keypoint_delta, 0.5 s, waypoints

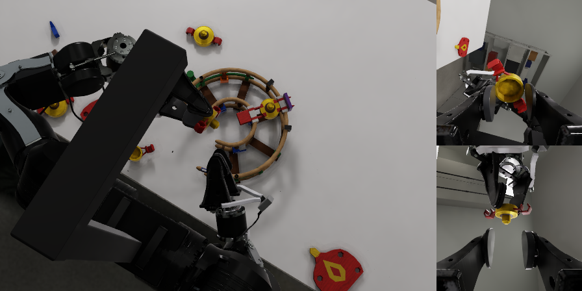R 0 933 179, -8 -35 93, -18 -91 -36, 38. L -28 915 249, 80 7 -59, 23 -95 19, 42. Camera 1193, 0 98 21, 100 0 0

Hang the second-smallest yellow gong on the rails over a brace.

R498482552503501502500493498 L501498501490540492509460508
